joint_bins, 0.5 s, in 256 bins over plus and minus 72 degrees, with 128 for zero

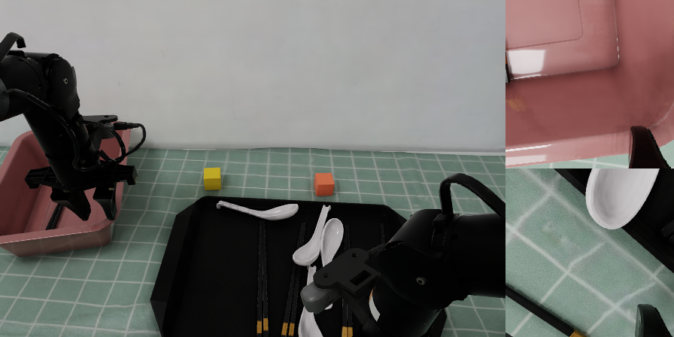R joints 43 97 -47 1 46 9, 184 -113 58, 0 -1 -100, 57 -82 0, 26. L joints -4 110 -87 1 67 -7, 391 267 114, 4 0 -100, 4 -100 0, 33. Camera 8 30 529, 75 0 -66, -1 -100 -1

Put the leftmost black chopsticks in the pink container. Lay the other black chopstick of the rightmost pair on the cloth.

122 128 125 127 131 140 80 114 125 134 129 128 115 84
